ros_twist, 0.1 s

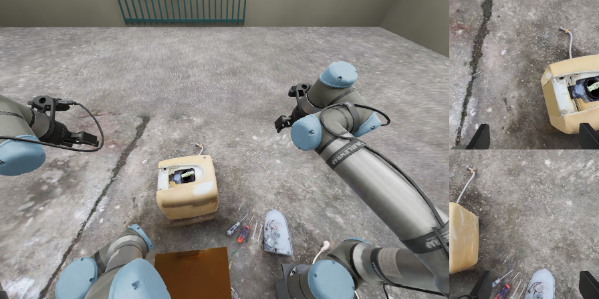R 490 -309 695, 36 6 -93, 14 -99 -1, 88. L 375 447 706, 46 -2 -89, 2 -100 4, 88. Camera -57 -34 1191, 66 -2 -75, 0 -100 3

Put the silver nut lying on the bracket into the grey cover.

right_twist: {linear: {x: 0.166, y: 0.457, z: -0.228}, angular: {x: -0.07, y: 0.37, z: 0.33}}
right_gripper: {position: 0.088}
left_twist: {linear: {x: 0.000, y: 0.000, z: 0.000}, angular: {x: 0.00, y: 0.00, z: 0.00}}
left_gripper: {position: 0.088}
